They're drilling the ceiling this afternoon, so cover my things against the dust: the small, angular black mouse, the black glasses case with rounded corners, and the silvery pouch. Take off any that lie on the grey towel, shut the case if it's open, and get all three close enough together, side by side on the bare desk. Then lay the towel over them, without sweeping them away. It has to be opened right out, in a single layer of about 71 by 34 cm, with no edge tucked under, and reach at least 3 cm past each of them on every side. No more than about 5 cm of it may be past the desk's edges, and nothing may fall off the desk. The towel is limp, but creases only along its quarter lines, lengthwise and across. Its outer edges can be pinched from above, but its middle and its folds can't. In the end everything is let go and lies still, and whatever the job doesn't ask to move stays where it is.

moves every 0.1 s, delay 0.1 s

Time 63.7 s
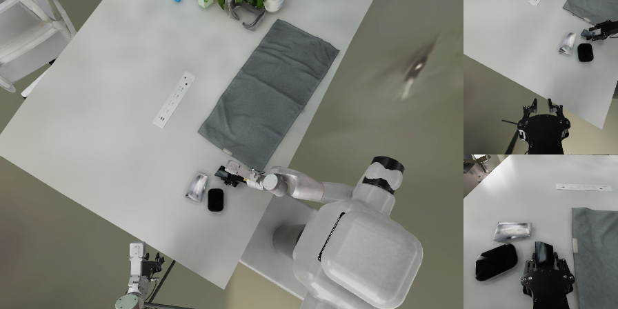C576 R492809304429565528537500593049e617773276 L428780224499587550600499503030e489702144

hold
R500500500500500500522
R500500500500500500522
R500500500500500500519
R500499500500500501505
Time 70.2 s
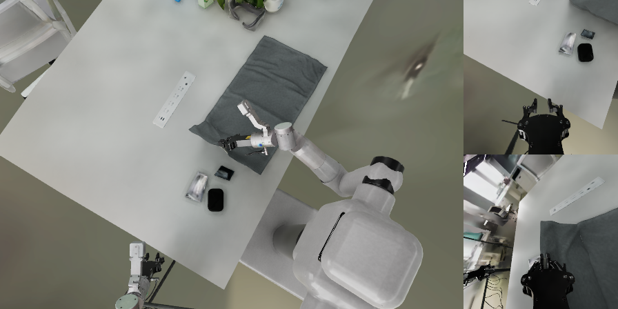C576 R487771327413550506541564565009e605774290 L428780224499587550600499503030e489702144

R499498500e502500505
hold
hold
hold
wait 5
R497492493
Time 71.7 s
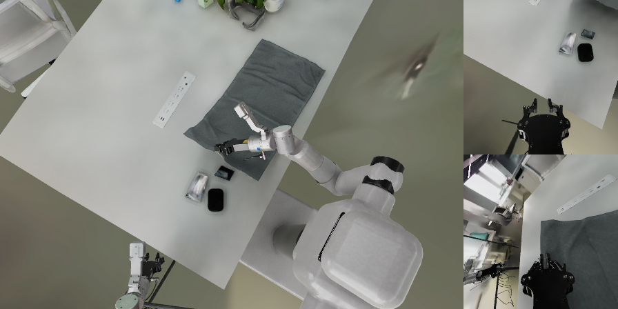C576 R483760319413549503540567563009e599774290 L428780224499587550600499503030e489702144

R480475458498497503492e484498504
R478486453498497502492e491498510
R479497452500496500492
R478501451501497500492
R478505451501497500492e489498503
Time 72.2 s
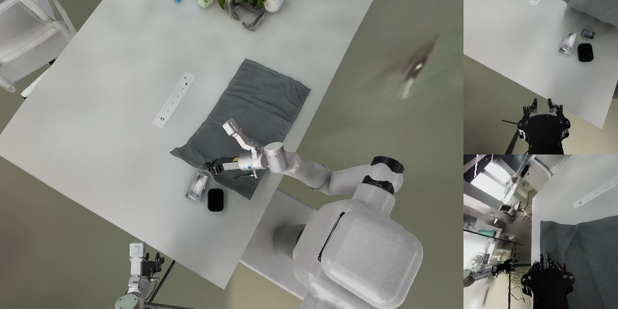C576 R473752298412547499536569563009e591773290 L428780224499587550600499503030e489702144

R479508451501496499492e488497509
R482517462505498497492
R483523466506498497492
R484527467507498496492e488496509
R485529470508499495492e485494512
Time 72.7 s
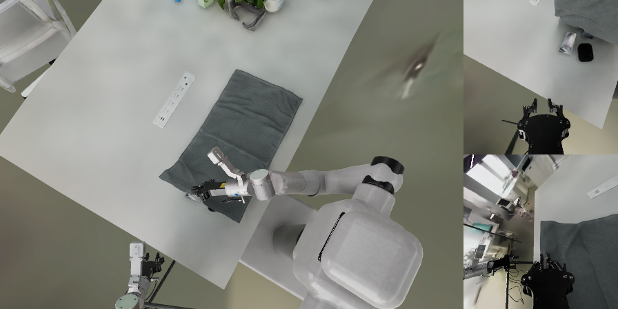C576 R464759278413550500536564568009e585772290 L428780224499587550600499503030e489702144

R487529476510499495492
R488529478510499494492
R489529479511499494492
R490528480512499494492e480492501
R492528483512500493492e479491503
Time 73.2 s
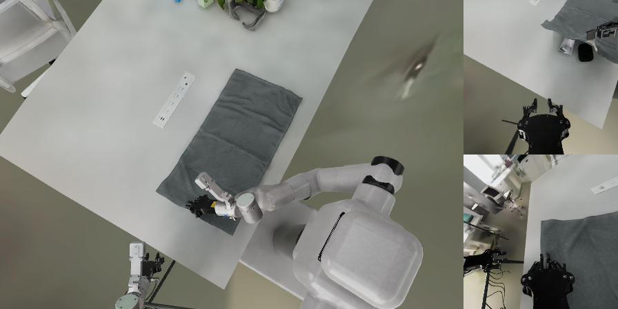C576 R458774267418557509541546578009e578769291 L428780224499587550600499503030e489702144

R492525486513500493492
R493523488512499494492
R494522489511499494492
R496521492511500494492
R496520492510499494492
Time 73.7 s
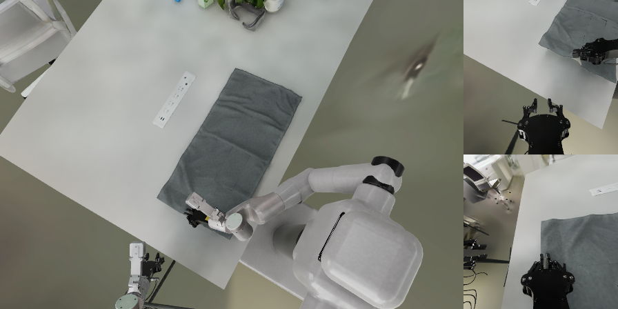C576 R456787262425563522545524586009e570765290 L428780224499587550600499503030e489702144

R497518493509499495492e483490499
R497516494509500496492
R497511497508500497492
R496507498507499498492
R497504498504499498492
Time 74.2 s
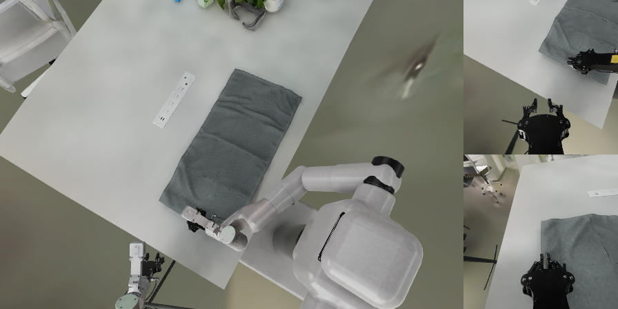C576 R455796260431565531547507588009e562761290 L428780224499587550600499503030e489702144

R497502499503499499492
R498500499
hold
hold
hold
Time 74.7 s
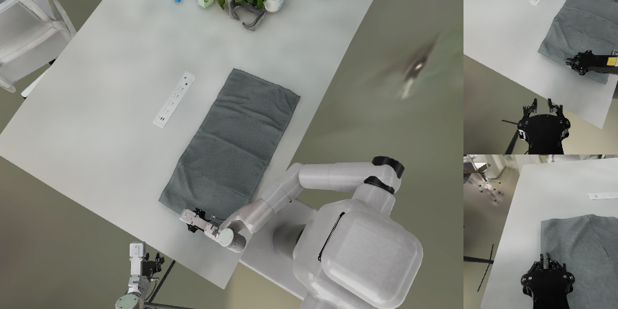C576 R454797260431564533546503589009e558758292 L428780224499587550600499503030e489702144

hold
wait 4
R500500500500500500532
R500500500500500500532
R500500500500500500525
R500500500500500500507
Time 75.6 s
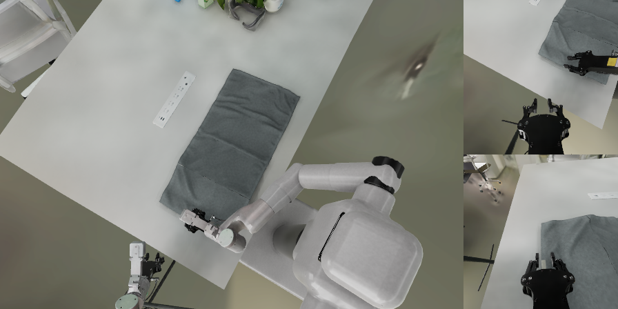C576 R454797259431564533546504589035e558758291 L428780224499587550600499503030e489702144

hold
hold
hold
R502491500
R503482499
R511469500498499501500
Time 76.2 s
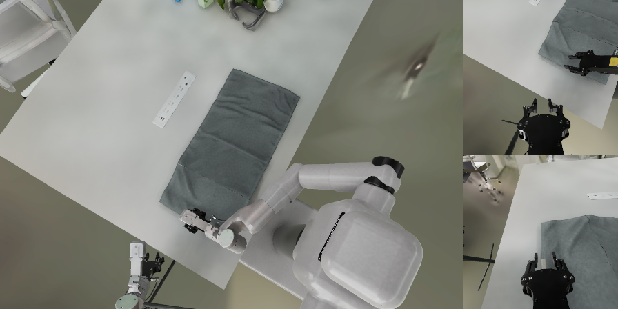C576 R455795259431565533546503589038e560759291 L428780224499587550600499503030e489702144

R519463502497498502500
R536469503492496502500
R545471507490494503500
R542478511491494504500
R534482512493495504500
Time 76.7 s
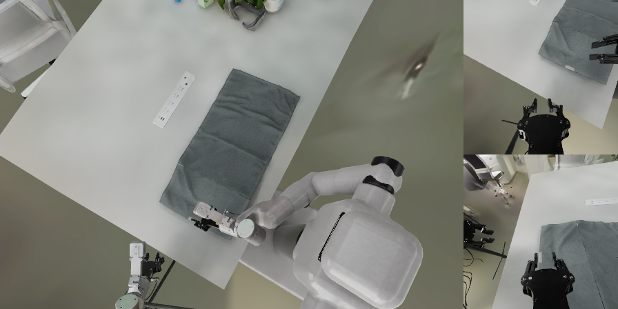C576 R468777260425562521537514592038e576768287 L428780224499587550600499503030e489702144

R523488509496497502500
R516491507498498501500e519506499
R508497504e512504495
R504501502
hold
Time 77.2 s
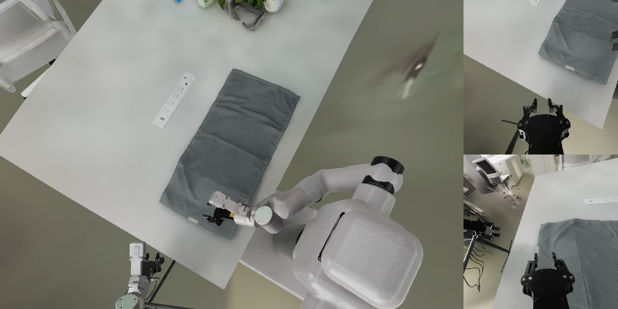C576 R477772263422561514532520592038e586772291 L428780224499587550600499503030e489702144

hold
hold
hold
hold
hold
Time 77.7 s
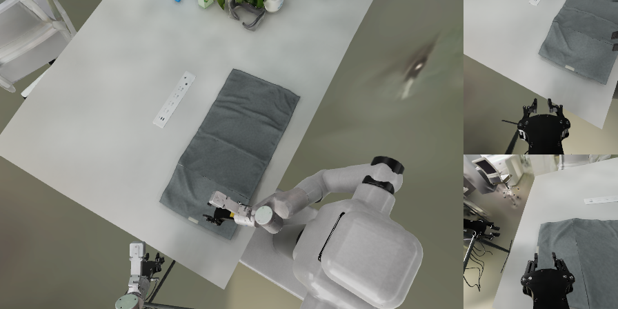C576 R477772264422561514532520592038e586772290 L428780224499587550600499503030e489702144

hold
hold
hold
hold
hold
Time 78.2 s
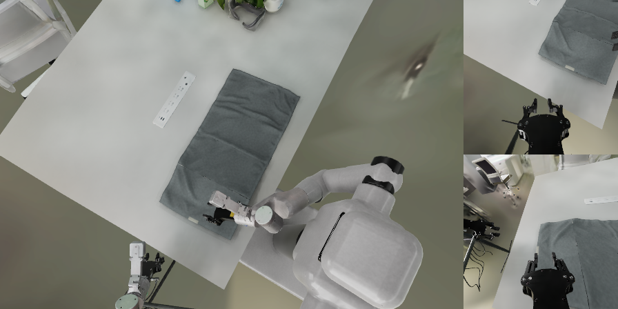C576 R477772264422561514532520592038e586772290 L428780224499587550600499503030e489702144

hold
hold
hold
hold
hold
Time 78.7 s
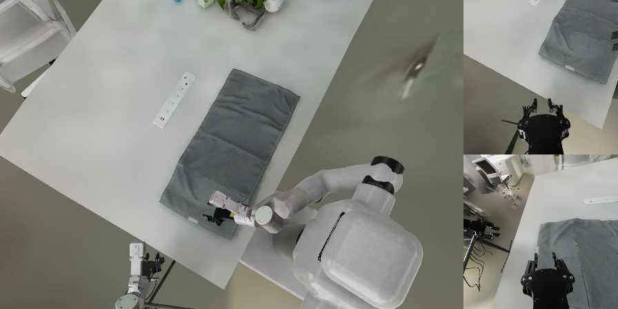C576 R477772264422561514532520592038e586772290 L428780224499587550600499503030e489702144

done
